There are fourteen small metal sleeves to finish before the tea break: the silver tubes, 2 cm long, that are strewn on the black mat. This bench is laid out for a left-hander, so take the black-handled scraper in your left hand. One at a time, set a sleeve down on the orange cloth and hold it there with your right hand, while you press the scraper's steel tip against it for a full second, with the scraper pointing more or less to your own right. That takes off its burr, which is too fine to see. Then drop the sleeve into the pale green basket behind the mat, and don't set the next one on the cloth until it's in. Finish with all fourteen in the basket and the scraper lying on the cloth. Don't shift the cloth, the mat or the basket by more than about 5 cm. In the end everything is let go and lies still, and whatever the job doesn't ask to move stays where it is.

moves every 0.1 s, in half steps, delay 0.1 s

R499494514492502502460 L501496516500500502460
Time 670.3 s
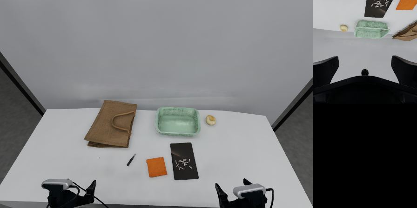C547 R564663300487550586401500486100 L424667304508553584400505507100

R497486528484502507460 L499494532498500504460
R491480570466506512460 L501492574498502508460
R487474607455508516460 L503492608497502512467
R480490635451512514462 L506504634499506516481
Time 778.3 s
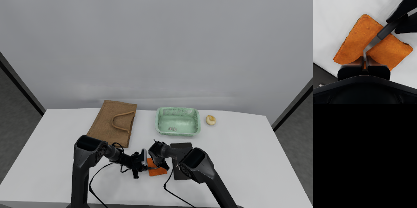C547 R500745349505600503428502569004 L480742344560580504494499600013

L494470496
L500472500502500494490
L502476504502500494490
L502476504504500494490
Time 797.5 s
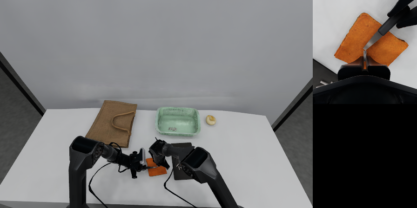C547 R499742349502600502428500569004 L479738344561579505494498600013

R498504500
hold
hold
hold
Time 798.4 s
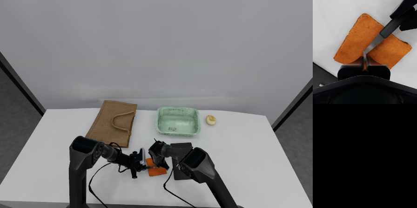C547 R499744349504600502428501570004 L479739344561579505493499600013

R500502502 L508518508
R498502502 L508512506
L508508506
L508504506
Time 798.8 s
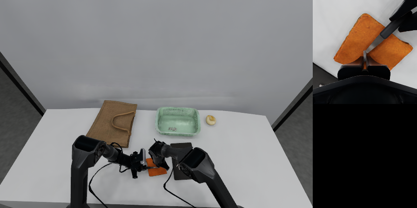C547 R499745349504600502428502570004 L479741344561579505493499600013

L508504504
L506504504
L506504502
L506502502
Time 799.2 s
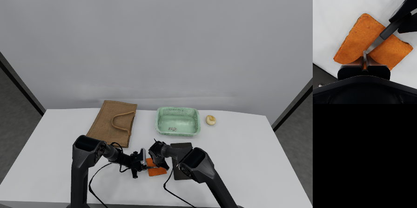C547 R499745349504600502428501569004 L480741345561579505493499600013

L504500500
hold
hold
hold
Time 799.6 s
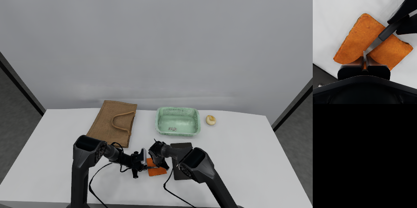C547 R499745349504600502428501569004 L480741345561579505494498600013

L500506498498500500490
L500512496496502502490
L500514496
L500512496496502502490
L500510496
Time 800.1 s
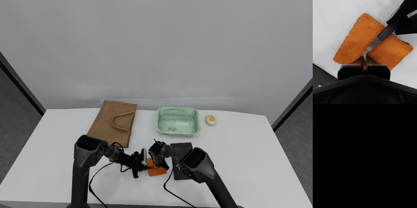C547 R499745349504600502428501569004 L480742345561579504495499600013

L498510494
L498510494
L498508494
L498508494
L498508494
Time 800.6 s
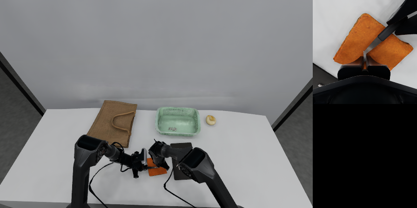C547 R499745349504600503428501569004 L481742345561579504495499600013

L498508494
L498508494
L498506494
L498506494
L496506494
L498506494
L498506494
L498506496
L498506494
L498506494
L498506496
L498506494
L498504494
L498504494
L498506494
R500492500 L496486496502500500490
R500486500 L494468500506500500490
R508474506 L490468494506498500490
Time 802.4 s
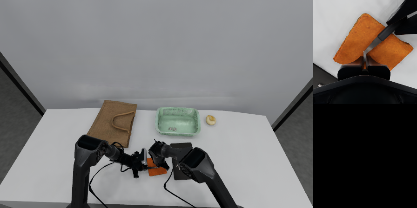C547 R499745349504600503428501569004 L481743345561579503494500600013

R517462515 L486470493504496500490
R532446553504496500498 L488478497
R550434586506492500498 L492482504
R560424623512486501498 L494482508504496498490
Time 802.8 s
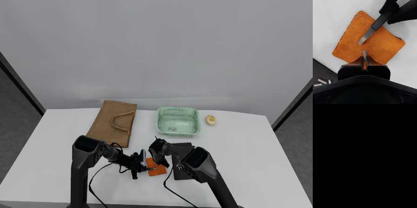C547 R500740353502600504427498569004 L479741343560580503495500600013

R563416643518480503498 L494482510504498498490
R561418653524474503498 L494482510504498498490
R561426655526472503498 L496482510504498498490
R565446655526470501498 L496486506
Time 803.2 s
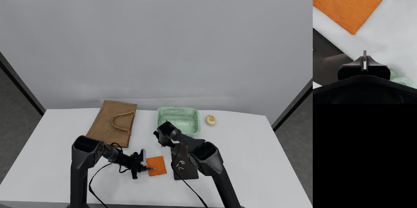C547 R507726378496599516422486561004 L479740343560580504495499600013

R569466655526470501498 L496492502
R567502641522474499498 L498498500
R562528629518478497498
R548560592512484495498
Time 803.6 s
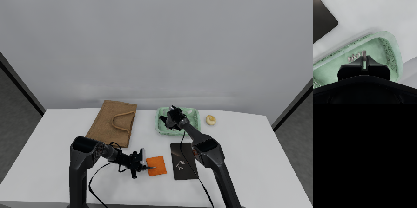C547 R515721405489594531415475546004 L479739344560580505494498600013

R537578560506488496498
R525570531502492496498
R517552517
R513524511
